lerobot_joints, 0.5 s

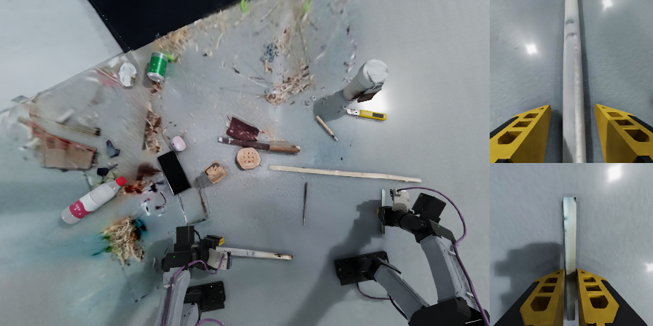R joints -38 77 34 -37 -3 -22, 177 -437 15, 15 -6 -99, -26 -97 2, 12. L joints -6 82 30 -46 35 102, 145 201 17, -16 -56 -81, -96 27 1, 54. Camera 352 83 913, 11 -3 -99, -17 -98 1
{"right_j1.pos": -37.6, "right_j2.pos": 77.3, "right_j3.pos": 33.8, "right_j4.pos": -37.4, "right_j5.pos": -2.7, "right_j6.pos": -22.4, "right_grip.pos": 13, "left_j1.pos": -5.7, "left_j2.pos": 82.0, "left_j3.pos": 30.5, "left_j4.pos": -46.0, "left_j5.pos": 35.0, "left_j6.pos": 102.2, "left_grip.pos": 58}

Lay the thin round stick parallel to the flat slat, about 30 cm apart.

{"right_j1.pos": -38.2, "right_j2.pos": 76.5, "right_j3.pos": 33.4, "right_j4.pos": -36.7, "right_j5.pos": -4.3, "right_j6.pos": -22.7, "right_grip.pos": 0, "left_j1.pos": -5.7, "left_j2.pos": 82.0, "left_j3.pos": 30.5, "left_j4.pos": -46.0, "left_j5.pos": 35.0, "left_j6.pos": 102.2, "left_grip.pos": 60}
